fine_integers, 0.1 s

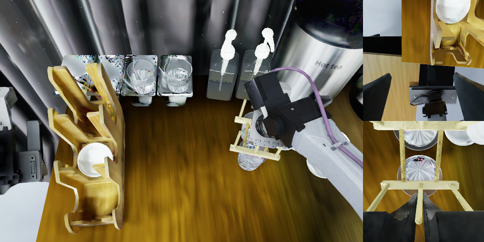R 362 -199 155, 45 -18 -88, -31 -95 3, 7. L 265 320 316, 47 1 -88, 0 -100 -2, 87. Camera 50 36 812, 51 -5 -86, -9 -100 0
36210,-19916,15538,29077,-4505,7387,704,26548,32031,31619,-30353,87,-7513,8700

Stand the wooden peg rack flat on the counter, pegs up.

35236,-18671,19137,29295,-4166,7819,0,26552,32031,31623,-30352,88,-7517,8700
